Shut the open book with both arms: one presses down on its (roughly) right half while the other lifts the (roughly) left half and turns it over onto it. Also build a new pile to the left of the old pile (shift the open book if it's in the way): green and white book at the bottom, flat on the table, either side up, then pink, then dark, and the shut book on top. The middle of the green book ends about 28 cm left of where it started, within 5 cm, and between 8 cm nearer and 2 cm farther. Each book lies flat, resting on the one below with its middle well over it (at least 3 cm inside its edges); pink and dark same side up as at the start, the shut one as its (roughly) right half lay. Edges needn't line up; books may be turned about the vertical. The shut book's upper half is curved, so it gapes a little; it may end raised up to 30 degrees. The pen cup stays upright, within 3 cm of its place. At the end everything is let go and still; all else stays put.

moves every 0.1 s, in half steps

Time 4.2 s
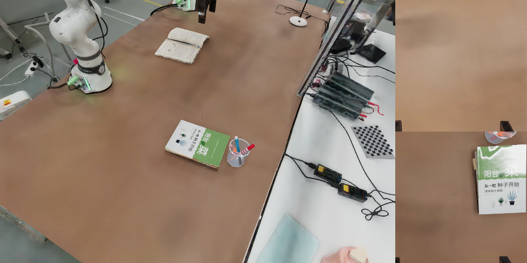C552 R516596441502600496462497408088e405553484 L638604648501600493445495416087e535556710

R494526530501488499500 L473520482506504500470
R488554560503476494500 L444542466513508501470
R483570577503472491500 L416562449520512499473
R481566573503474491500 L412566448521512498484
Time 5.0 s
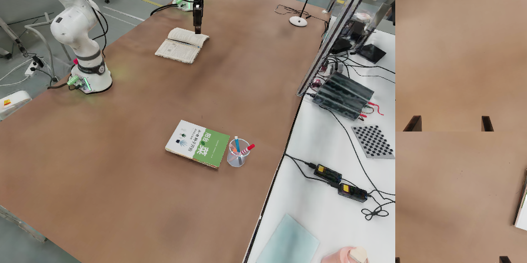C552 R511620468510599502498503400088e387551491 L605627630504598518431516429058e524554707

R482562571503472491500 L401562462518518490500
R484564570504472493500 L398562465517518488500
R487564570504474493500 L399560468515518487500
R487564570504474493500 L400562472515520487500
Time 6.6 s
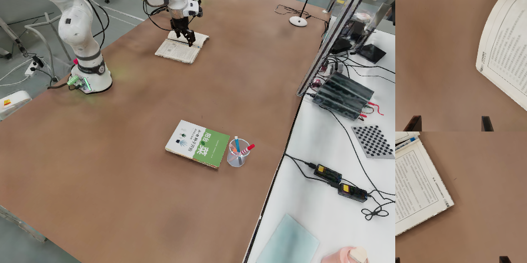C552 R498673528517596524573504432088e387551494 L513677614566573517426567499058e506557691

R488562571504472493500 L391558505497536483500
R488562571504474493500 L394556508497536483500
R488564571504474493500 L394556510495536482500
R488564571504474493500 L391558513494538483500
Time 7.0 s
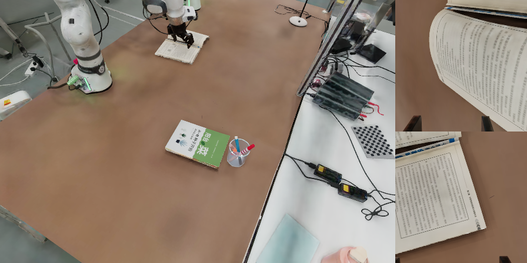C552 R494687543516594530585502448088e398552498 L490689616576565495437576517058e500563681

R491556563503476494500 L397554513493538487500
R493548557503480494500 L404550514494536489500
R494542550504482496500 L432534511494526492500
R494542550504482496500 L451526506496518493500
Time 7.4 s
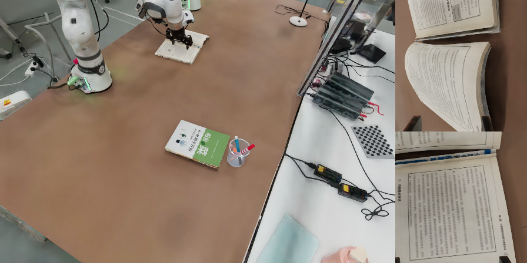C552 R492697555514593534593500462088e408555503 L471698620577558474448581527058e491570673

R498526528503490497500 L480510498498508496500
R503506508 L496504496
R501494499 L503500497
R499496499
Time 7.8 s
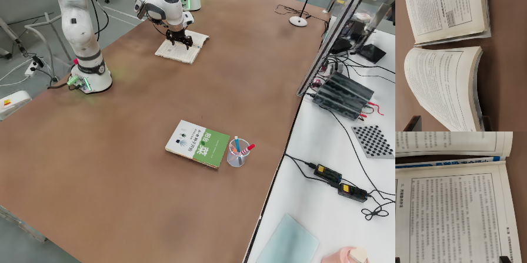C552 R492699557514593535594500465088e412556505 L470699619577557472450582528058e490571672

hold
hold
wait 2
R503528503500498500500 L511524494
R504556504 L519550488499498501500
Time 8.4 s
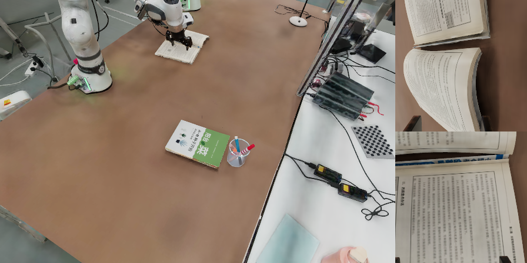C552 R492702557513593535594500465088e414557506 L471702619577557472450582528058e490572671

R509572505499498499500 L525556488
R509562505 L521540489
R504532507 L517514488
R503518503501498499500 L520512491
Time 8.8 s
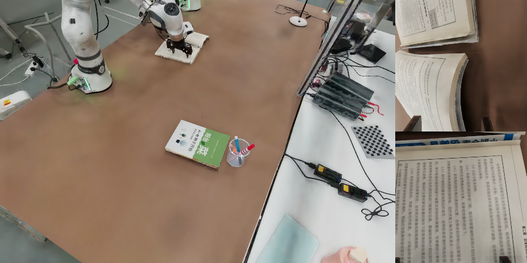C552 R493713558513593535594499467088e425563509 L476709617577557472449582527058e491576667

R503512503 L527510492
R501514501 L527506492
R501516501 L525502491
R501514501 L525502491
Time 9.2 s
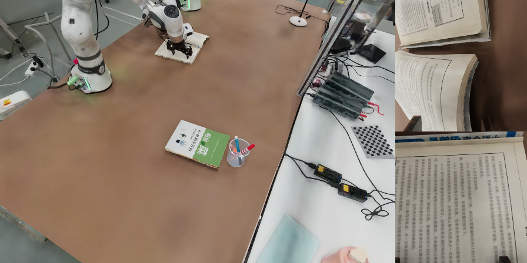C552 R493715558513593535594499467088e427564509 L481710615577557473449582527058e493576666

R501512501 L522498491504502498500
R501510501 L520494491510504498500
R501510501 L508484491518512495500
R501510501 L501474490524518492500
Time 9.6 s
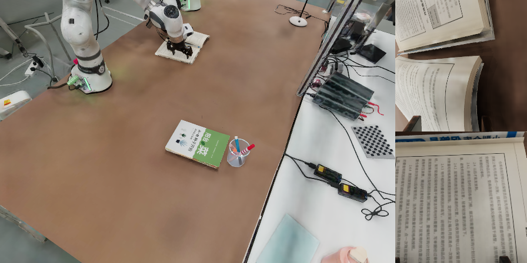C552 R493715558514593535594499467088e427564509 L483709613577558473453579539058e495575667

R500510500 L498466487524518489500
R500510500 L497468486524518489500
R500510500 L497472483525518491500
R500510500 L497472483527518489500
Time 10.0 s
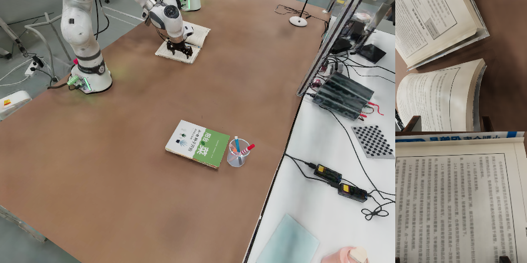C552 R493716558514593535594499467088e427564509 L482704611577558473466573560058e495573669

R500510500 L497468480527518489500
R500510500 L497468480527518489500
R500510500 L498470484525518491500
R500510500 L500470489520514491500
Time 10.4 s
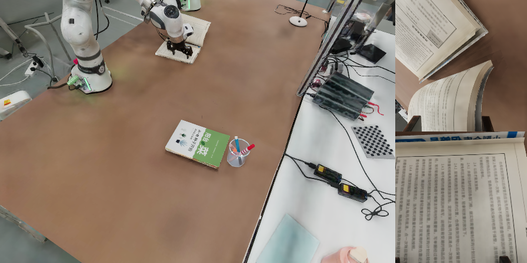C552 R493715558514592535594499467088e427564509 L481699607577558473480562576058e496571670

R500510500 L501474493515510492500
R500510500 L500484494510506495500
R499510499 L501486496508504497500
R499510499 L501486496510506495500
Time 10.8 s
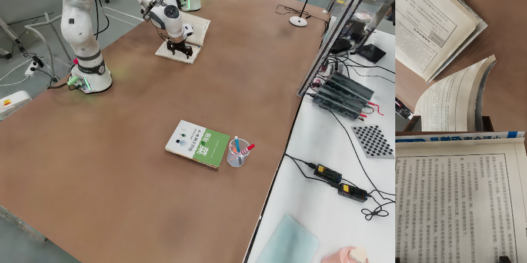C552 R493716558514592535594499467088e427565509 L480696606577558473487556582058e496571671

R499510499 L500480492510506495500
R499510499 L500480492510506495500
R499510499 L501486496508504497500
R499510499 L501492499
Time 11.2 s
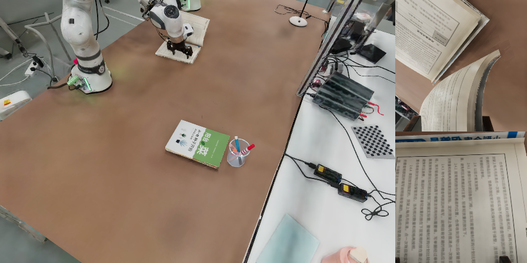C552 R493715558514592535594499467088e427565509 L480694605577558473492551586058e497570672

R499510499 L503496500
R499510499 L503496500
R499510499 L503496500
R499510499 L503496500
R499510499 L503496500
R499510499
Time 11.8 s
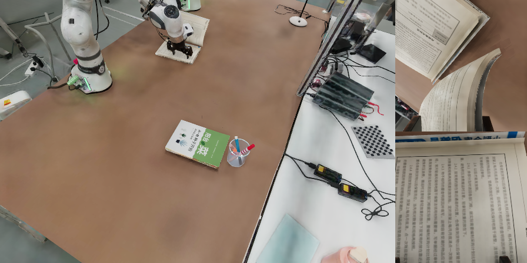C552 R493716558514592535594499467088e427565509 L480694605577558473491551586058e497570672

R499510499
R499510499
R499510499
R499510499 L493486487513510495500
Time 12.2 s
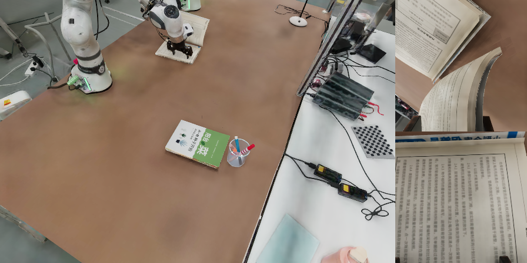C552 R493716558514592535594499467088e427565509 L480693605577558473493549587058e497570672

R499510499 L488470475525522491500
R499510499 L483462462529524489500
R499510499 L483466459529524489500
R499510499 L480480454531522488500
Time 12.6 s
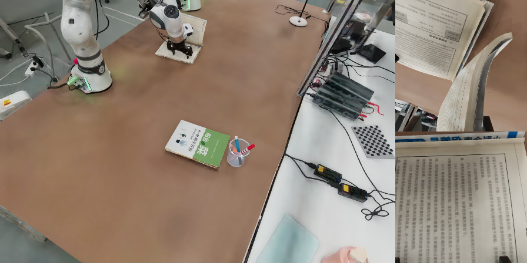C552 R493715558514592535594499467088e427565509 L477686598577557472510532594058e497569673

R499510499 L477486451532522489500
R498484490494500503500 L477502454532524489500
R498458482489500506500 L480512462531524488500
R502448439485500508500 L483522468529524486500
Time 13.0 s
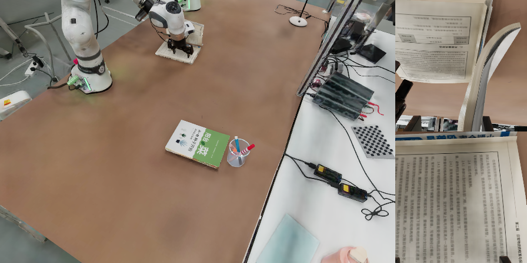C552 R494711555512594531594499467088e422562508 L473686589577557473531503595058e496575667

R506456409486500506500 L483524465529524489500
R514474374487502507500 L486524459529522489500
R516474375487502507500 L490524458529522489500
R509466377490500505500 L487532461529522489500
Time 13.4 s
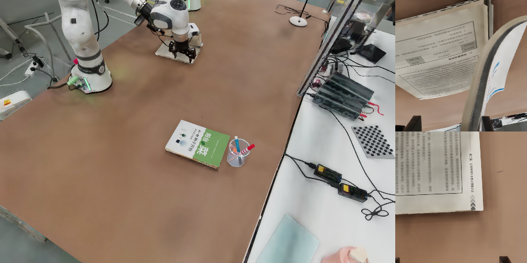C552 R497704530508597522594500466088e414556500 L471691581577558473546479586058e494582661

R503468377492500503500 L488536464529522489500
R502472375494500503500 L492536465529522489500
R505472375493500504500 L492538465529524489500
R505470375494500503500 L493540469529524489500
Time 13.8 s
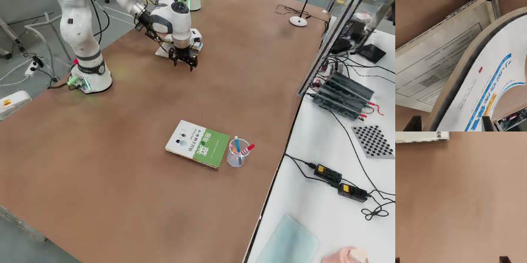C552 R498698504507598518594500465088e408554493 L469698575577558473557456570058e492589656

R505470375494500503500 L492542471529522489500
R505472375494498503500 L469508490517514494500
R505472375493498504500 L444474507503504497500
R507476375494500503500 L433432525
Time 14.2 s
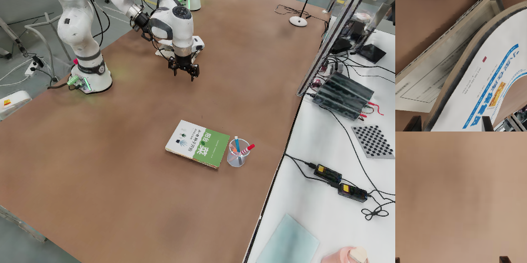C552 R499692477505599514594500466088e406553487 L462697574577557472561448560058e489592655

R506478374494500503500 L440422526
R507486372494500503500 L475410523506496503500
R507490372494500503500 L501396528510492507500
R509494374494500503500 L547430555522482518500
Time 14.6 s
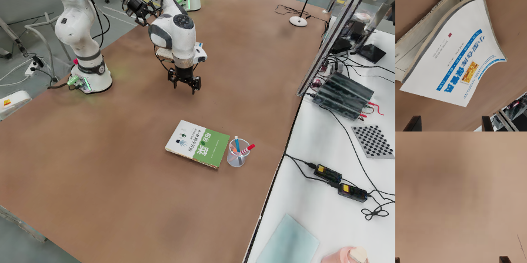C552 R501689450504599510594499465088e409555483 L457676580576561479559446560058e489583662

R507496372494500503500 L582476582532474524500
R509500374496500504500 L598512589532466530500
R509504374496500504500 L583508584525464532500
R510510372 L563494584518464533500
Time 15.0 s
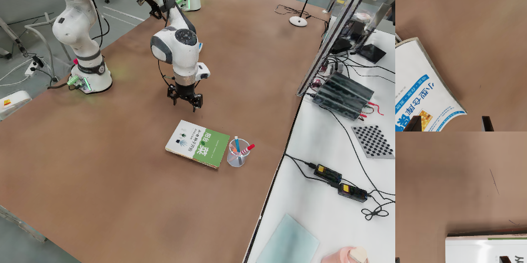C552 R502689422502600506594500465088e418559477 L476675598562577512555446563058e505571670

R512512374496500502500 L559494583512464534500
R510514372 L556496575507462537500
R510514375497500503500 L552496568503460535500
R510512375497500503500 L540496560497462533500
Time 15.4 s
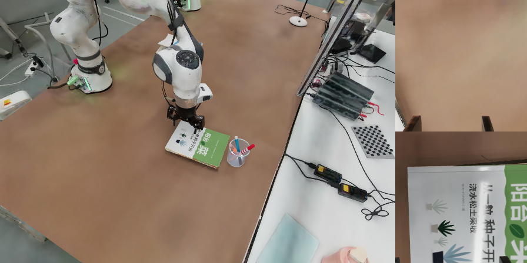C552 R503692395501600503593500464088e429567468 L487673612534589530547456576058e513559687

R512512374 L536496553495464531500
R512514379497500500500 L525498537495474523500
R511514384499500501500 L519496526496482516500
R510510411497500503500 L503500511497492506500
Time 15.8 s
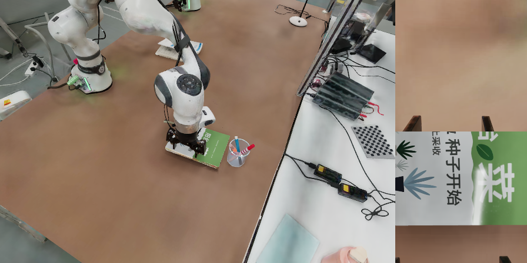C552 R504695370500600501593500464088e436578457 L492672620515593532539464585058e507553702

R511506433
R509500470 L497504497
R503500491 L500504497
R502500504 L500502497
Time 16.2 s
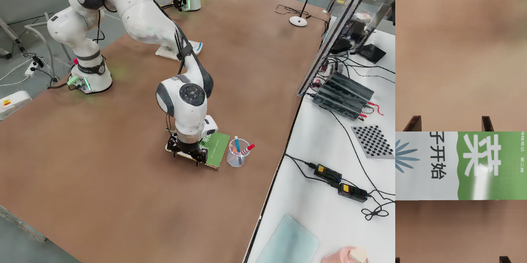C552 R505695364500600500593500464088e438583452 L492672620515593532539465585058e506553703

R502500504
hold
hold
hold
hold
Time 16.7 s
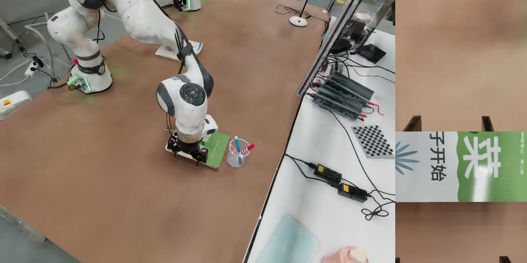C552 R506695364500600500593500464088e439583452 L492672620515594532539465585058e506553703

R496538507 L501506490497494506460
R495578514 L504508484495488511460
R498598514 L508512477493482516460
R500586511 L508512474494480519460
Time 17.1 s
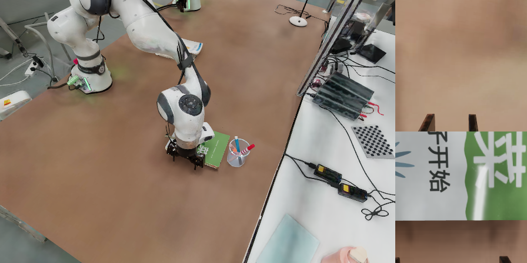C552 R504710367499600500593501464088e441587451 L493673616504596529532471590029e508553702

R505556515 L506514470492478520466
R508544521 L510514469492476520476
R513530524 L513512468491476519486
R514516526 L513512468491476519500
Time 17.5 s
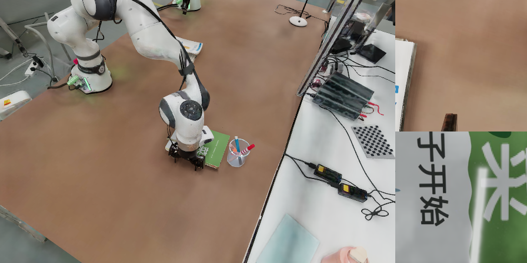C552 R506718371500600500593501464088e443590451 L495676610488596524520479596000e512554700

R512502534 L516510468492474517500
R513500539 L517512467492474517500
R516502556 L520512464492474514500
R522502570 L522510465492474514500
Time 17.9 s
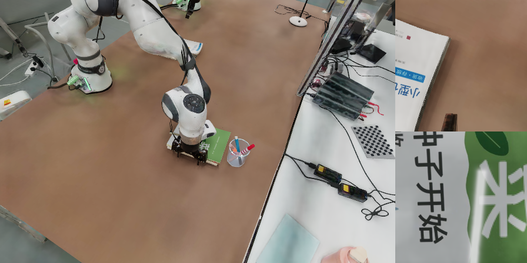C552 R508718378500600500593500464088e444588454 L499678603473595514503486599000e517555698

R530502594 L522510465493472513500
R533502602500498500500 L524510465493472513500
R534502606 L529512464492472512500
R534502606 L531510464492472512500
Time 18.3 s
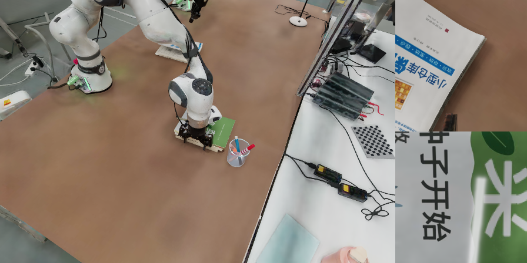C552 R515718399500600499594500465088e444583463 L506681594462592501481491598000e523557696

R534504606503498500500 L534508466493470510500
R536502605501496501500 L533508468495470509500
R500500500500500500500 L500500500500500500500
R500500500 L500500500500500500500
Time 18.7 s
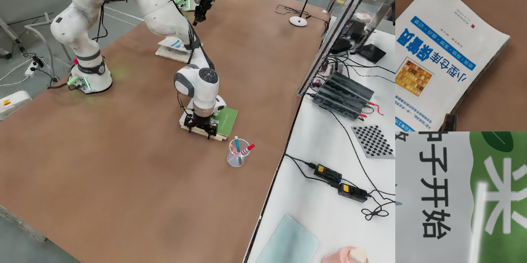C552 R519718409500600499594500466088e445581468 L510682590459591494470492595000e527558695

R482502458 L503494494500492500500
R497502494 L514500494497494500500
R513500518 L500502503
R503500506 L496498499
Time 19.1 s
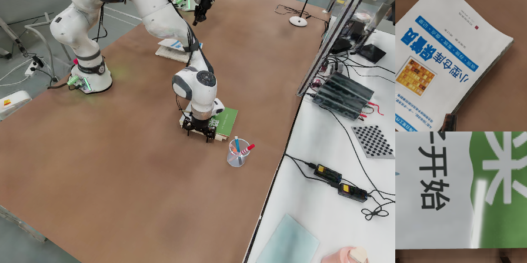C552 R518718406500600499594500465088e444581467 L510682590459591493467492594000e526558695

R494500489
hold
R504502507
R503502506
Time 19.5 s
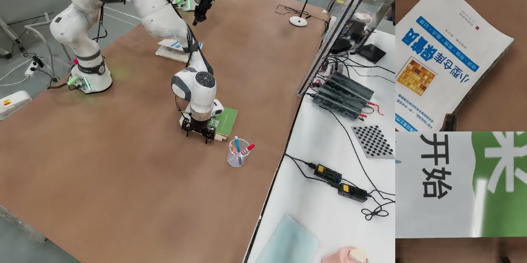C552 R517718405500600499594500465088e444581466 L510682590459591493467493594000e526558695

hold
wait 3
R516500518504496498500 L507500496500496503500
R528500535507496498500 L514502488499490504500
R527500539506498500500 L521504481496484507500
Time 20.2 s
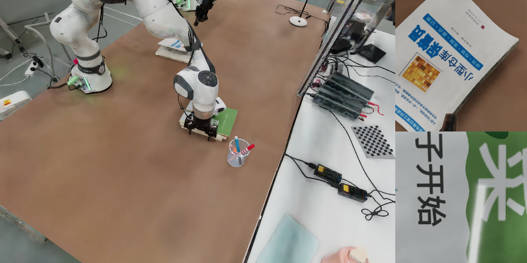C552 R521718410501600502594500467088e444581466 L513682588458590490462493592000e527558696

R516500529504498501500 L521506478496482507500
R509502528 L525504479497480506500
R513502539504498498500 L529502478497478506500
R516502553 L532500475496476507500
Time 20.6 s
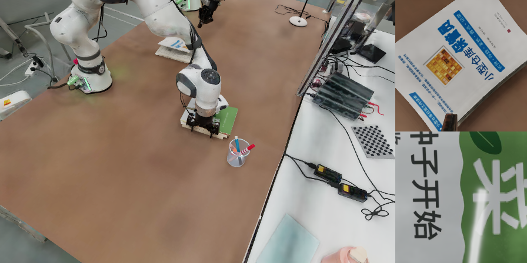C552 R523718414501600503595500468088e445581468 L519682584457588481448493585000e530559695

R516502565 L533502476496476507500
R519502573 L533502476496478504500
R521500577503498500500 L533500476497478503500
R521500577 L535500478499476504500
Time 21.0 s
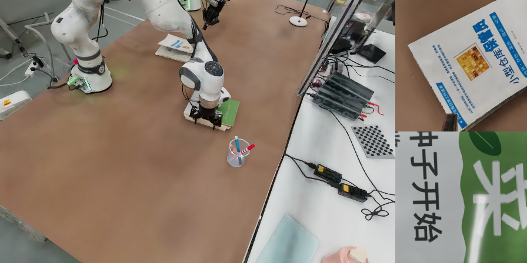C552 R527718427501600504595500469088e445580472 L526682580458586472434493575000e532560695

R519500576 L538502480499476504500
R522500576503498500500 L540502480499476501500
R524500577 L540502480499476501500
R522500576 L539500482499476501500
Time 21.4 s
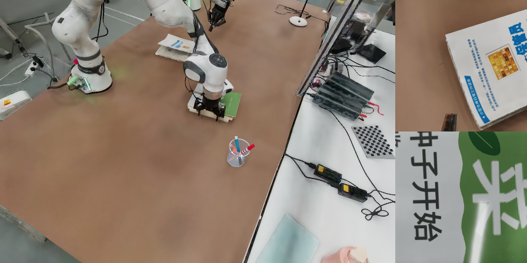C552 R531719441501600506595501470088e446579476 L535682576463586464422492562000e534560695

R522498576501498499500 L541502483499476501500
R525498578501496499500 L542502485500476500500
R524498574 L541502483499476499500
R525500573503496500500 L542502485499476499500
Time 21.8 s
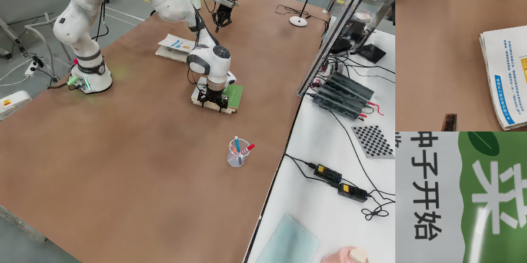C552 R535718453502600506596500471088e447579480 L543682574470586458413493549000e534561694

R525500576 L543504486500476497500
R526502577503496500500 L545504490500476497500
R526502574 L546504489500476497500
R526502577501496501500 L546516491500478497500
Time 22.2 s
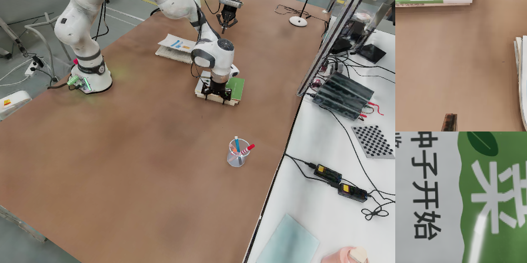C552 R541718468502600507597500474088e448580485 L554683572481586453405495530000e535562693

R526500574501496501500 L545528490501478496500
R526500577503494500500 L535542492501482496500
R526502574 L525550494501488496500
R526502574500496500500 L523550496500490497500
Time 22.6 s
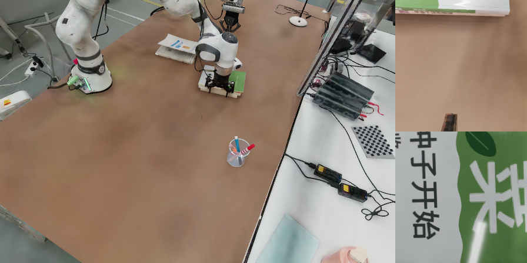C552 R546718482502600508597500478088e450582489 L561691571488587452402497519000e538565688

R528502576501494501500 L522544494500490497500
R528500578503494500500 L517534494500492497500
R526500574503494500500 L513528495500494497500
R526500571501494499500 L511524497499494499500
